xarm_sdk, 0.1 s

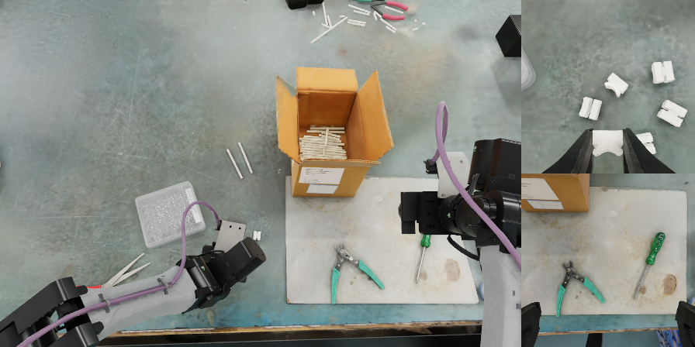R 275 -349 299, 44 -1 -90, 0 -100 1, 90. L 281 19 59, 61 -7 -79, -18 -98 -5, 18. Camera 12 -48 907, 49 0 -87, 0 -100 0
right.set_servo_cartesian([274.7, -348.9, 299.4, 179.1, -26.3, 0.2])
right.set_gripper_position(850)
left.set_servo_cartesian([281.1, 19.1, 58.7, -176.4, -37.7, -12.6])
left.set_gripper_position(172)

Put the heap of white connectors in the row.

left.set_servo_cartesian([251.3, 2.4, 66.3, -178.2, -22.5, -33.3])
left.set_gripper_position(43)
